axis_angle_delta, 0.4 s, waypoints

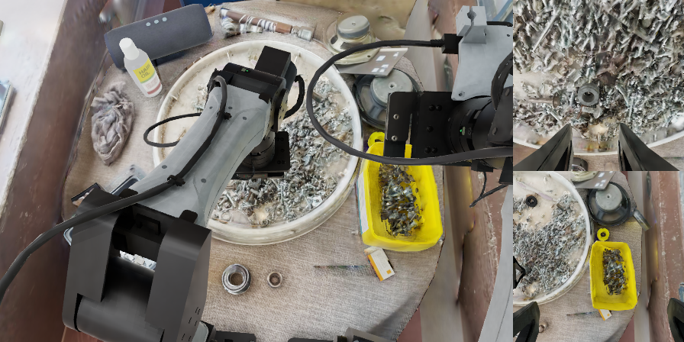R 271 -170 317, 47 0 -88, 1 -100 1, 98. L 291 42 89, -2 0 -100, 10 -100 0, 38. Camera 58 1 718, 35 6 -93, 8 -100 -4

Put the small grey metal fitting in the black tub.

right position: 0.0 0.0 0.0; rotation: 0.25 -0.82 0.51 0.1
left position: 0.6 0.8 -4.8; rotation: 0.23 -0.35 -0.91 0.6; gripper: 3.7
